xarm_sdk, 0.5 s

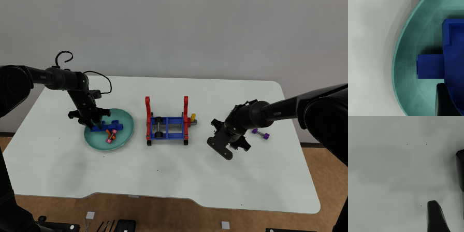R 336 -185 60, 24 -10 -97, 64 77 8, 40. L 376 316 50, -11 -2 -99, 13 -99 0, 27. Camera 10 -9 658, 58 3 -82, 6 -100 0
right.set_servo_cartesian([335.6, -184.9, 60.3, 175.1, 14.3, 139.1])
right.set_gripper_position(342)
left.set_servo_cartesian([376.4, 316.4, 50.1, 179.9, 6.6, 7.2])
left.set_gripper_position(226)

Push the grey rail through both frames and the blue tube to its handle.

right.set_servo_cartesian([325.4, -162.7, 62.2, 178.8, 19.6, 151.5])
right.set_gripper_position(349)
left.set_servo_cartesian([376.5, 316.5, 50.2, 180.0, 6.5, 7.2])
left.set_gripper_position(0)
